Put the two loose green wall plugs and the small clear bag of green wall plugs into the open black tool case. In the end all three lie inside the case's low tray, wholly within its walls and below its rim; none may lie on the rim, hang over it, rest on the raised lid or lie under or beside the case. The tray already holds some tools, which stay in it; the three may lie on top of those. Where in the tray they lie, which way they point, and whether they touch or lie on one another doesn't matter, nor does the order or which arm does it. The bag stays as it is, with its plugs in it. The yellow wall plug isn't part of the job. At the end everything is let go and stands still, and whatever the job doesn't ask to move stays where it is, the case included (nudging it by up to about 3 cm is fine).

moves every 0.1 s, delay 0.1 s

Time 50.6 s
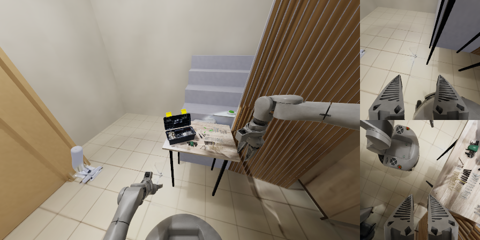C533 R594630353500600500475500597049e627536276 L449709353501587549600499500119e435605234 E500533

B520492508
B520492508
B520492509
B521492509
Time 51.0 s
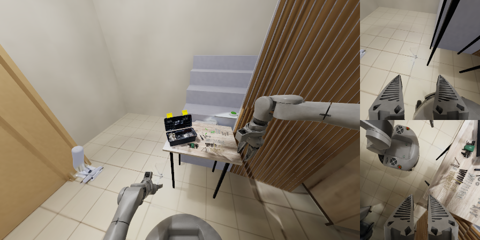C534 R596637353500600500473500596049e630543277 L450716350500587549600499502119e439613231 E500533

B521492508
B521492508
B521492508
B520492508
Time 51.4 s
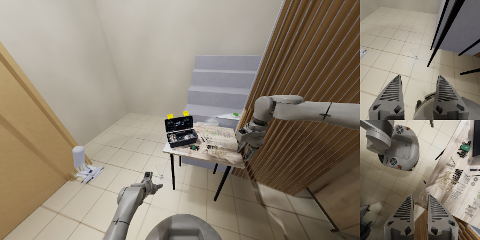C533 R594633354500600500474500597049e629539277 L449712351501587549600499501119e438609232 E500533

B520492508
B520492508
B520492508
B520492508
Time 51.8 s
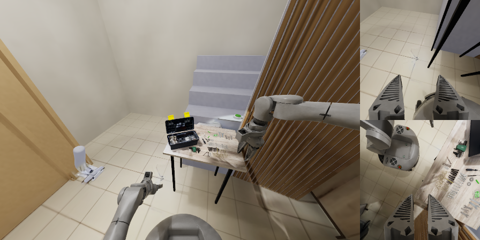C533 R596636354500600500474500597049e630542278 L451715352501587549600499501119e439611233 E500533

B520492509
B520492509
B520492508
B520492508
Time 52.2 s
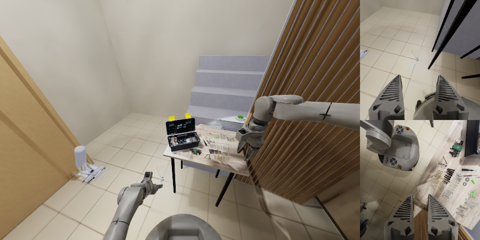C533 R597633351500600500474500596049e631538274 L452712348501587549600499501119e440608229 E500533

B520492508
B520492508
B520492508
B520492508
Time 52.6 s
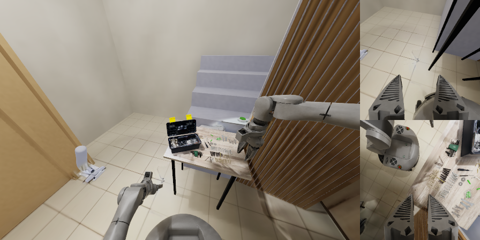C533 R596634355500600500473500596049e631539279 L451713352500587549600499502119e440609233 E500533

B520492508
B520492509
B521492509
B521492509
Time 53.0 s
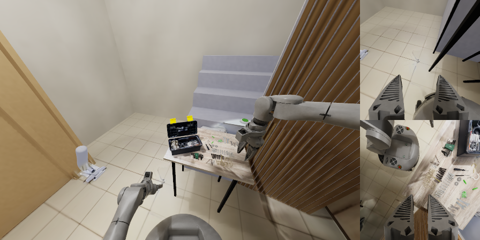C533 R596633354500600500474500597049e630538277 L451712352501587549600499501119e439608233 E500533

B521492508
B520492508
B520492508
B520492508
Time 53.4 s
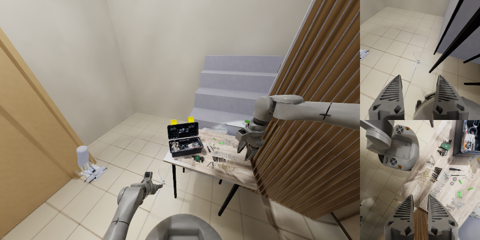C533 R595633353500600500474500597049e629539276 L450712351501587549600499501119e438608232 E500533

B520492508
B520492508
B520492508
B520492509
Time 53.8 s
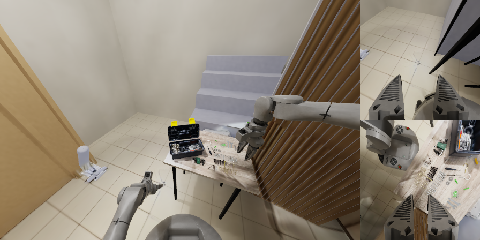C533 R600631355500600500474500596049e635536278 L455710352501587549600499501119e444606233 E500533

B520492509
B520492508
B520492508
B520493508
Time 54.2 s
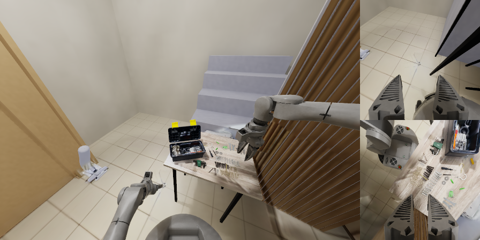C533 R594633354500600500473500596049e629539277 L449712350500587549600499502119e438608231 E500533

B520493508
B520493509
B521493508
B521493508
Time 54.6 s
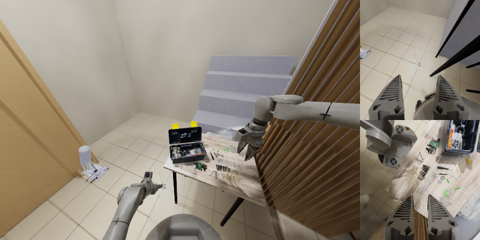C533 R595631353500600500474500597049e630537277 L450710351501587549600499501119e438606232 E500533

B521493508
B521494508
B521494508
B521494509
